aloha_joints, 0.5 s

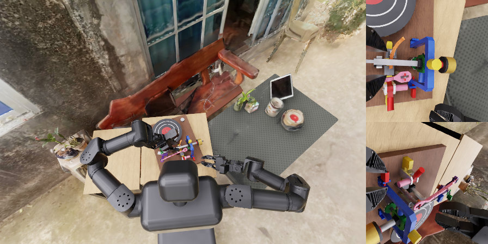R joints -101 -102 145 -128 -6 -26 11, 265 -161 118, 36 85 -39, 83 -11 54, 21. L joints -84 46 -71 -126 99 72 11, 352 10 180, 13 -50 -85, -97 -25 -1, 36. Camera -93 -20 1300, 49 -3 -87, -9 -100 -2
[-1.467, 0.800, -1.247, -2.201, 1.727, 1.265, 0.185, 0.38, -1.768, -1.773, 2.531, -2.231, -0.105, -0.447, 0.190, 0.22]

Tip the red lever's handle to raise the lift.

[-1.467, 0.800, -1.247, -2.201, 1.727, 1.265, 0.185, 0.38, -1.766, -1.709, 2.632, -2.299, 0.067, -0.351, -0.065, 0.21]
